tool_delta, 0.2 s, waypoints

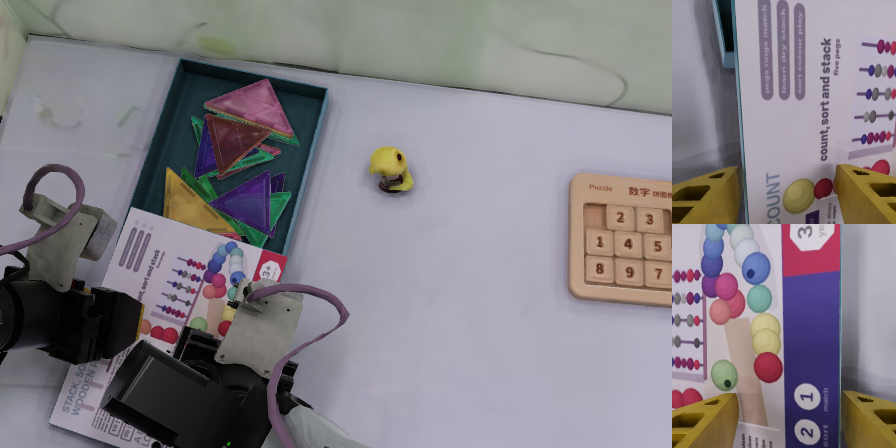R -100 786 167, -14 81 56, 91 33 -24, 51. L -216 782 209, 44 85 28, 88 -34 -33, 48. Camera 817, 0 94 35, 100 0 0

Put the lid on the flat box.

R503483499506500503501 L496512502496498498501
